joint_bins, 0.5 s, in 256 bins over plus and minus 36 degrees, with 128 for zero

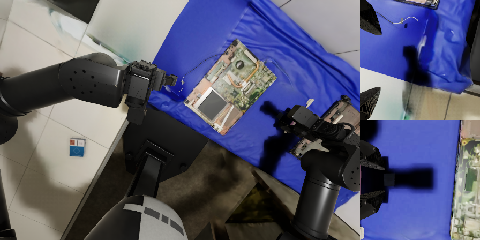R joints -53 -33 56 -58 29 18 78, 539 -323 34, 0 -1 -100, 100 -1 0, 40. L joints -39 54 -53 -104 -47 -33 -78, 414 232 87, 17 4 -98, -22 98 0, 92. Camera 433 153 709, -21 -14 -97, 54 -84 0

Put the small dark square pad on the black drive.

128 132 129 136 128 124 124 109 128 128 128 128 128 128 128 255
